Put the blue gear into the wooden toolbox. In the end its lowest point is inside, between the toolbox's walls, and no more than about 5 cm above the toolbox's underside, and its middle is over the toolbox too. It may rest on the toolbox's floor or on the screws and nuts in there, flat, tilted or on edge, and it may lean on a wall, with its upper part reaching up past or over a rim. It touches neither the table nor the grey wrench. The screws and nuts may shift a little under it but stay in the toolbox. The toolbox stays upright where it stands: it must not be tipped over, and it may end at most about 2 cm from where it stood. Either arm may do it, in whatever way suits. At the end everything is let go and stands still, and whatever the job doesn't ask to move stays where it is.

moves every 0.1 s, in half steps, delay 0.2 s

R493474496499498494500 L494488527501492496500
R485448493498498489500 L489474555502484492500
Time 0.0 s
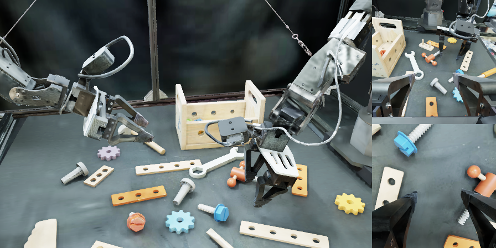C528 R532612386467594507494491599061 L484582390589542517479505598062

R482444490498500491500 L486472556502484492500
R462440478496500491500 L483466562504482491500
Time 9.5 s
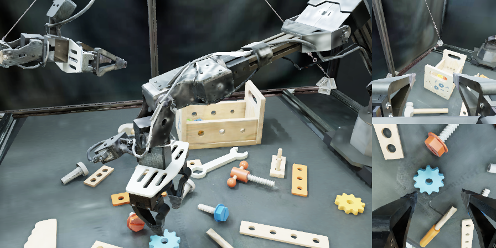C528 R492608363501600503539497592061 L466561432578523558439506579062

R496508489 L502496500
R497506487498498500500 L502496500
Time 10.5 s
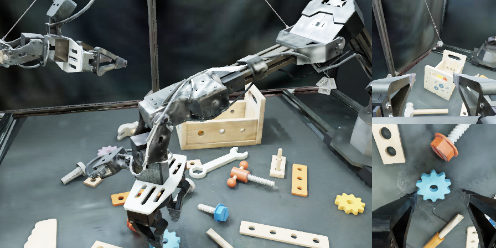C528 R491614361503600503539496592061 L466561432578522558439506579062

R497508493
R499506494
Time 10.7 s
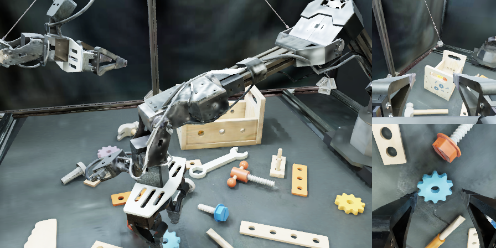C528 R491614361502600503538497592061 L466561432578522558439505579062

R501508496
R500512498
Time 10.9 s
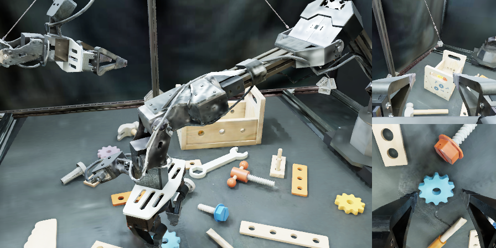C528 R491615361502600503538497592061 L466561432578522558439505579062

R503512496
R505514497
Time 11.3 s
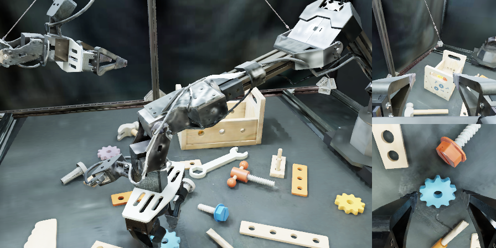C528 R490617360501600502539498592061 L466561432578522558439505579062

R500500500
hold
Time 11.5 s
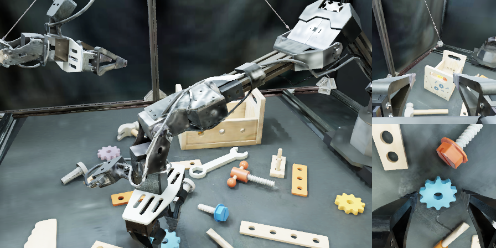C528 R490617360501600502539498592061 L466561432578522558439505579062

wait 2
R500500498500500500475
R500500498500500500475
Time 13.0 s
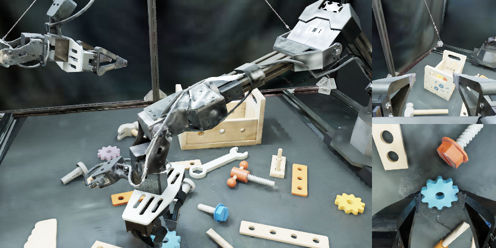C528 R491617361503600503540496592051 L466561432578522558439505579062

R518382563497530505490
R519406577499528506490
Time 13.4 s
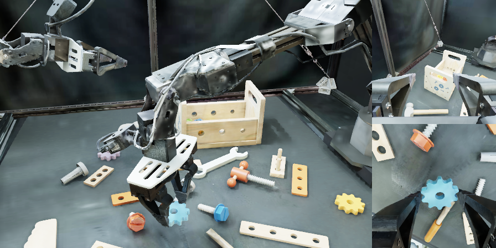C528 R495603369504600503553496584051 L466561432578522558439505579062

R515452558499516504490
R521456568499520504490
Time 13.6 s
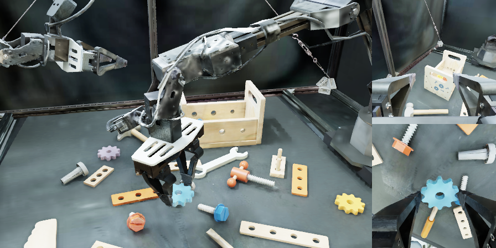C528 R497599374504600503559496581051 L466561432578522558439505579062

R524456581499524504490
R515462564499518506490
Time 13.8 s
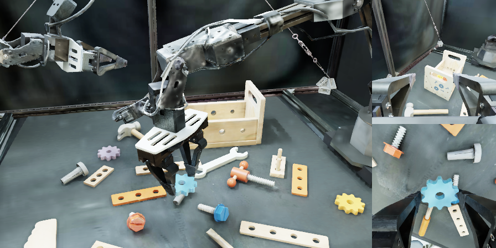C528 R499597378504600503562495578051 L466561432578522558439505579062

R517468565499518504490
R522470572499520504490
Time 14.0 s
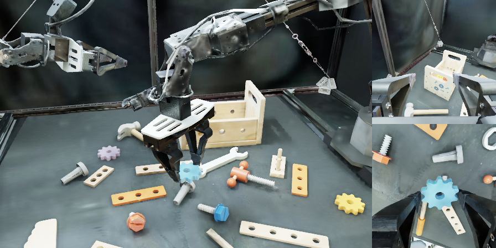C528 R500595385504600503567496574051 L466561432578522558439505579062

R526470581499524504490
R517474567499520504490
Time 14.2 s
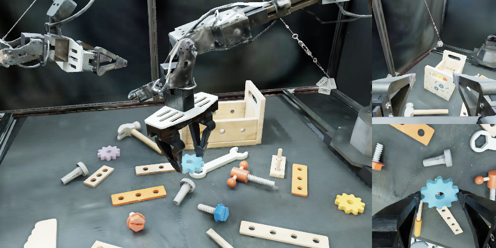C528 R502594390504600503570496571051 L466561432578522558439505579062

R519476565499518504490
R524478570500520502490
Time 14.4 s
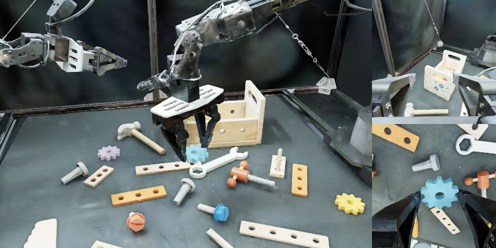C528 R504593397503600502575496566051 L466561432578522558439505579062

R526478581500524502490
R519482565500520502490
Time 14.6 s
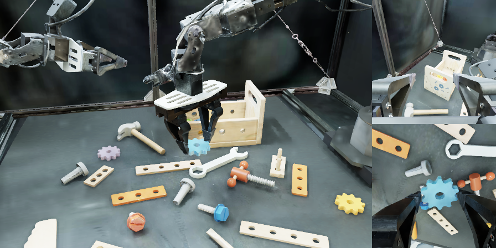C528 R506592401503600502578496563051 L466561432578522558439505579062

R519484565499518504490
R525486568500520502490
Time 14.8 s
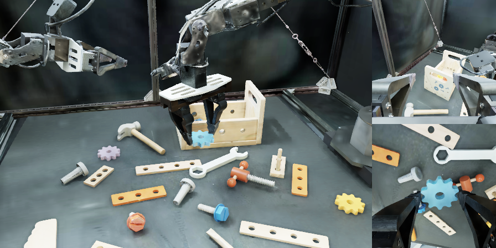C528 R508591408504600502582496557051 L466561432578522558439505579062

R526484581500524502490
R521488566500520502490
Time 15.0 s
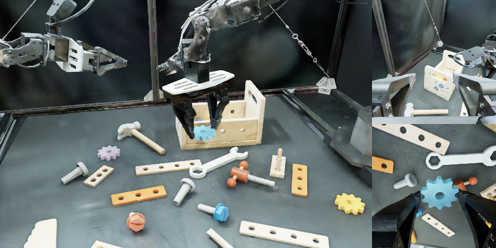C528 R510591412503600502585496553051 L466561432578522558439505579062

R521490566500518502490
R524490570500520502490
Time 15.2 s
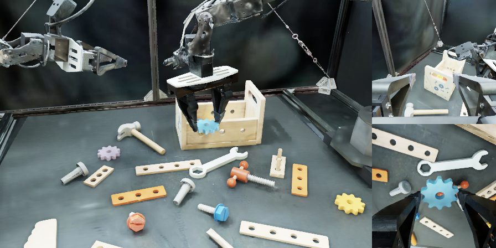C528 R511590419504600501588496547051 L466561432578522558439505579062

R528490581500524502490
R521492566502518502490
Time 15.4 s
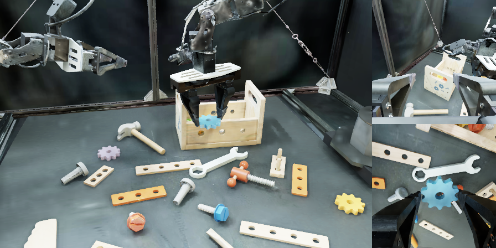C528 R513590424504600501590496543051 L466561432578522558439505579062

R521494566502518502490
R522494570500518502490
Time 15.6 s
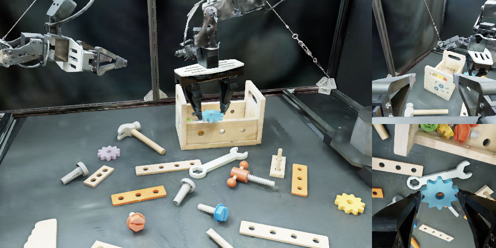C528 R515590431503600501593497536051 L466561432578522558439505579062

R526494583500522500490
R521492566500518502490
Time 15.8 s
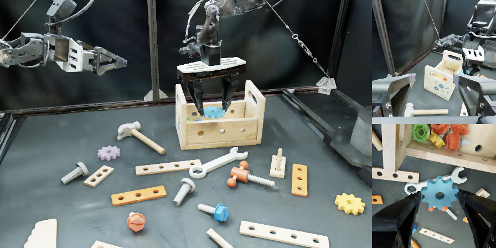C528 R516590435503600501595497532051 L466561432578522558439505579062

R519494555500514500490
R517496548500512500490
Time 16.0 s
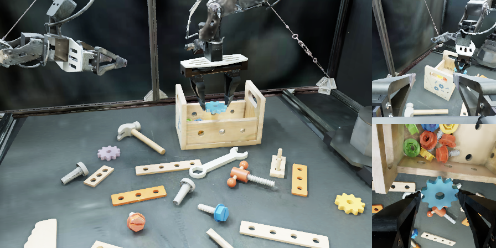C528 R518590443503600501597497525051 L466561432578522558439505579062

R515496546500512502490
R515496544502512502490
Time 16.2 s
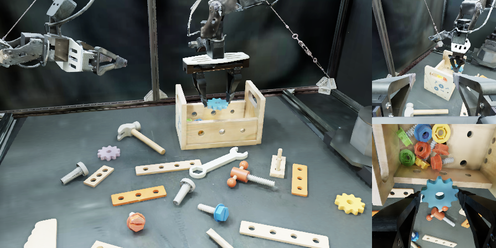C528 R519590446503600500597497522051 L466561432578522558439505579062

R513496535502510500490
R510496522
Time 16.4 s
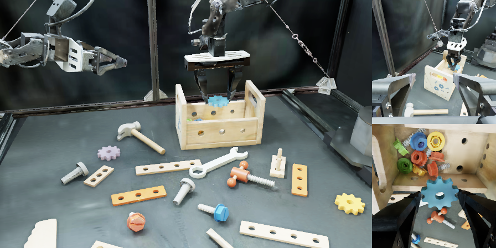C528 R520590450503600500598497518051 L466561432578522558439505579062

R508496522
R508496522500504500490
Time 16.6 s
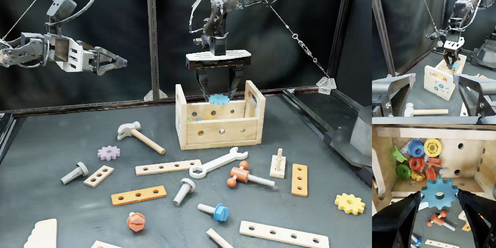C528 R520590451503600501599497517051 L466561432578522558439505579062

R508498522500506500490
R508498522
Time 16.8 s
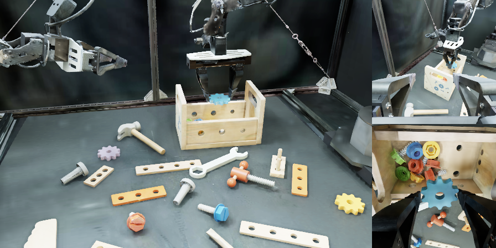C528 R521590453503600501599497516051 L466561432578522558439505579062

R506498520500504500490
R504498519
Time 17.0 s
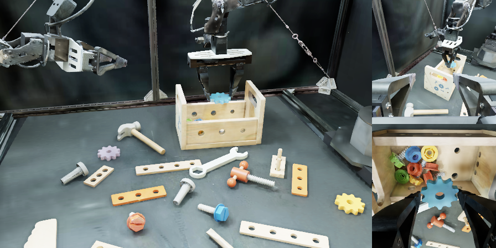C528 R521590454503600501599497514051 L466561432578522558439505579062

R505500517500504500490
R502500513
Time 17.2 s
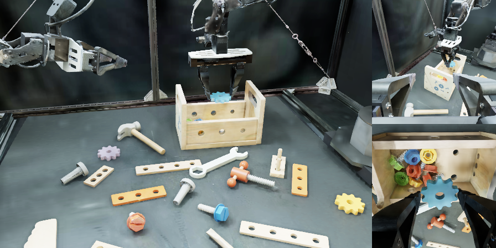C528 R522590455503600501599497513051 L466561432578522558439505579062

R500500510
R500498508
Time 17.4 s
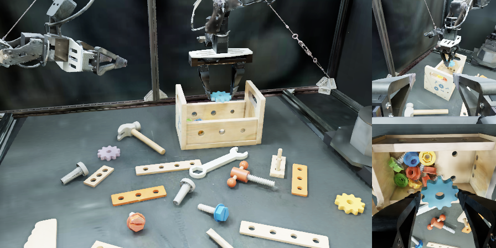C528 R522590456503600501599497513051 L466561432578522558439505579062

R500500508
R500500508
R500500508
R500500508
R500498508
R499498506
hold
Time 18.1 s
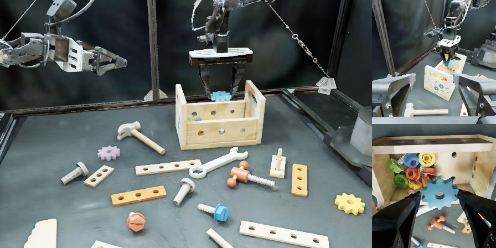C528 R522590456503600501599497512051 L466561432578522558439505579062

hold
hold
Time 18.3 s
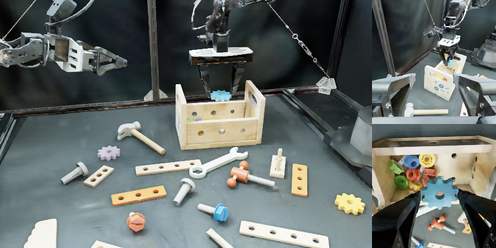C528 R522590457503600501599497512051 L466561432578522558439505579062

R502506500
R500510500
R502514500
R504518499
R507520497
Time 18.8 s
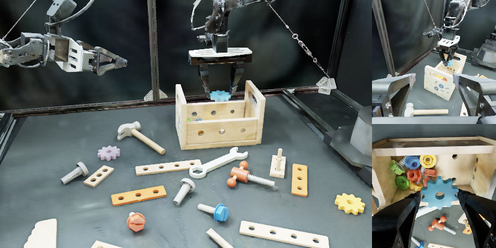C528 R521590457502600501599498512051 L466561432578522558439505579062

R509522498
R509522498
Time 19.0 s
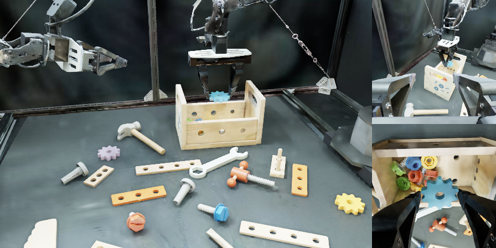C528 R521591457502600501599498512051 L466561432578522558439505579062

R509522498
R509524496
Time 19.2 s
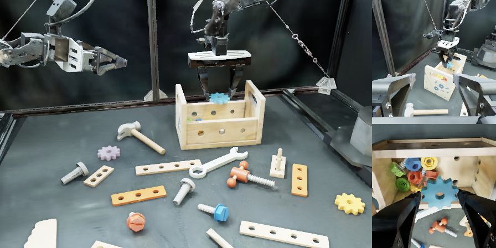C528 R521593457502600501599498512051 L466561432578522558439505579062

R509524496
R509522496
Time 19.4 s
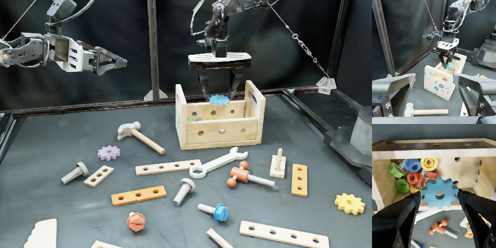C528 R521594457502600501599498512051 L466561432578522558439505579062

R509522496
R509522496
